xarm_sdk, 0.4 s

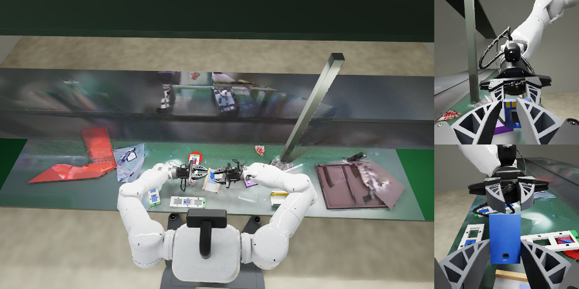R 408 -3 161, 3 95 -32, 100 -5 -5, 31. L 420 46 195, 0 -100 9, -100 0 1, 27. Camera -96 -41 1377, 51 2 -86, 3 -100 -1
right.set_servo_cartesian([407.8, -2.9, 160.9, -170.7, -71.0, 78.5])
right.set_gripper_position(296)
left.set_servo_cartesian([419.7, 45.9, 195.0, 4.7, -84.8, 85.4])
left.set_gripper_position(256)

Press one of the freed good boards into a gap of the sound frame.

right.set_servo_cartesian([419.9, -12.0, 185.8, -80.2, -89.3, -10.2])
right.set_gripper_position(164)
left.set_servo_cartesian([419.8, 44.8, 195.1, 2.0, -84.8, 88.0])
left.set_gripper_position(250)
